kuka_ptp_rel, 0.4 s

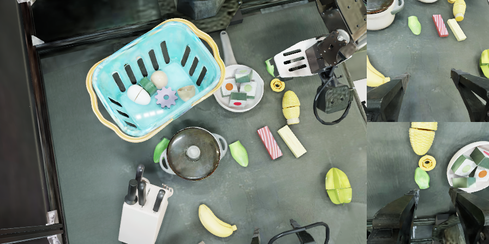R joints 26 0 27 -1 70 24, -127 -205 96, 9 -13 -99, 99 7 8, 41. L joints 8 -6 62 37 -24 -41, -6 102 80, -14 -80 -58, -97 0 23, 58. Camera 167 26 759, -7 -25 -97, -97 24 1

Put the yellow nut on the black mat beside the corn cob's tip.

R: PTP_REL {A1 0.01, A2 0.02, A3 0.10, A4 0.00, A5 -0.16, A6 -0.01}
R: GRIP(39.8)
